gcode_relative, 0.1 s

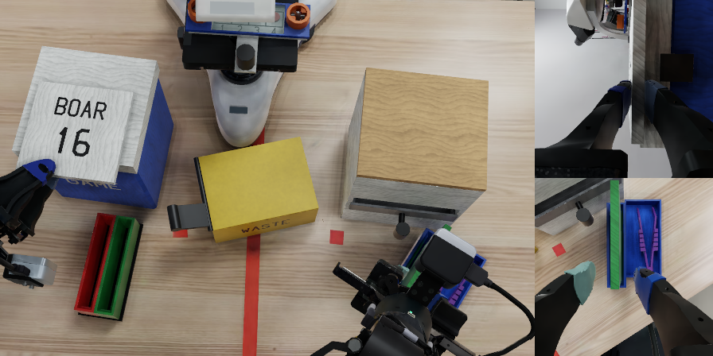R 196 -187 159, 50 -31 -81, -53 -85 0, 33. L 309 233 190, 76 -65 1, 1 0 -100, 9. Camera 58 -25 903, 33 1 -94, 4 -100 0

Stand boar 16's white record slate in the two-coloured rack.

T1 G91 G1 X0.0 Y0.0 Z0.0 A0.0 B0.0 C0.0 S34.2
T2 G91 G1 X-0.8 Y-0.7 Z2.7 A-0.1 B0.1 C-0.1 S0.0
